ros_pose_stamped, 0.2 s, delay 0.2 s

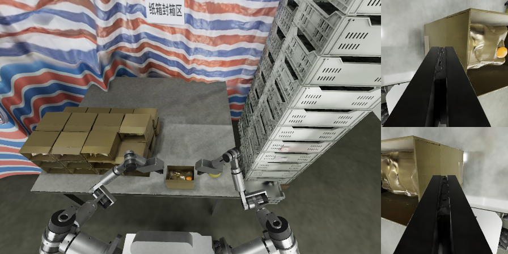R 421 -123 171, 13 42 -90, 0 -91 -42, 0. L 420 118 173, 13 -42 -90, 1 -90 43, 0. Camera -76 -65 1245, 62 1 -78, 3 -100 1
right_pose: {position: {x: 0.4211, y: -0.1226, z: 0.1715}, orientation: {x: -0.974, y: 0.013, z: -0.065, w: 0.216}}
right_gripper: {position: 0.0000}
left_pose: {position: {x: 0.4198, y: 0.1178, z: 0.1733}, orientation: {x: 0.974, y: 0.017, z: 0.063, w: 0.218}}
left_gripper: {position: 0.0000}

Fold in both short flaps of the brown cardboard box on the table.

right_pose: {position: {x: 0.4204, y: -0.0821, z: 0.1483}, orientation: {x: -0.975, y: 0.013, z: -0.062, w: 0.214}}
left_pose: {position: {x: 0.4196, y: 0.0761, z: 0.1517}, orientation: {x: 0.975, y: 0.019, z: 0.059, w: 0.215}}
